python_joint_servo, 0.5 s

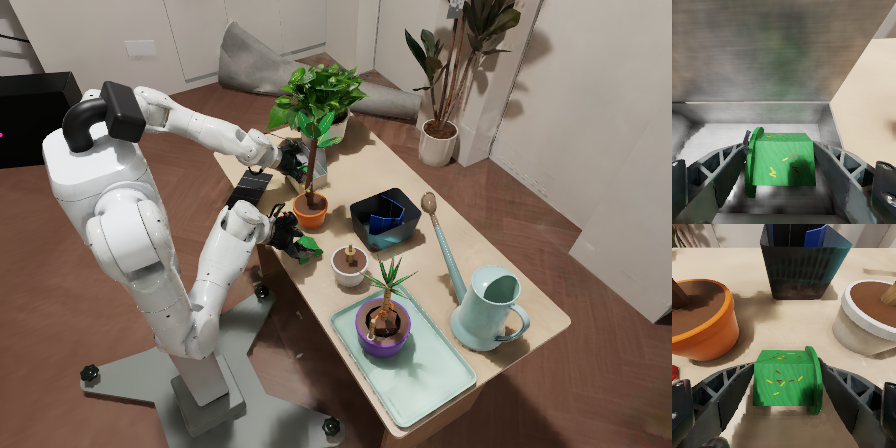R joints -88 -77 44 -108 49 34 -67, 400 -26 38, 71 -3 -70, -3 -100 0, 68. L joints 49 -36 -20 -89 -86 16 34, 544 271 35, 72 0 -70, 0 -100 0, 68. Camera 83 -829 1082, 31 59 -74, 89 -46 0
right.servo_j([-1.536, -1.343, 0.768, -1.881, 0.863, 0.588, -1.165])
right.gripper.move(0.068)
left.servo_j([0.849, -0.628, -0.351, -1.560, -1.496, 0.277, 0.592])
left.gripper.move(0.068)

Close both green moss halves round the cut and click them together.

right.servo_j([-1.538, -1.345, 0.810, -1.968, 0.925, 0.653, -1.193])
right.gripper.move(0.057)
left.servo_j([0.821, -0.578, -0.379, -1.651, -1.546, 0.330, 0.642])
left.gripper.move(0.058)
